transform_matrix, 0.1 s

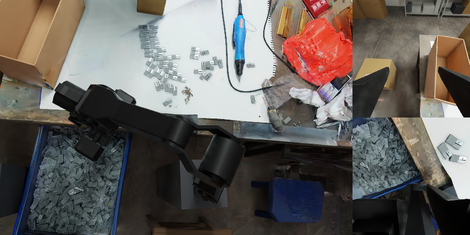R 153 -36 38, -1 -2 -100, 84 -54 0, 23. L 350 307 291, 77 0 -64, -1 -100 -1, 85. Camera 16 -80 803, 22 -18 -96, -3 -98 18
right matrix: 0.544 0.839 -0.011 0.153 0.839 -0.544 -0.024 -0.036 -0.026 0.004 -1.000 0.038; gripper: 0.023
left matrix: 0.636 -0.014 0.771 0.350 -0.019 -1.000 -0.002 0.307 0.771 -0.014 -0.636 0.291; gripper: 0.085

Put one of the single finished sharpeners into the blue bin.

right matrix: 0.367 0.930 -0.006 0.122 0.930 -0.367 -0.026 0.001 -0.026 0.004 -1.000 0.036; gripper: 0.017
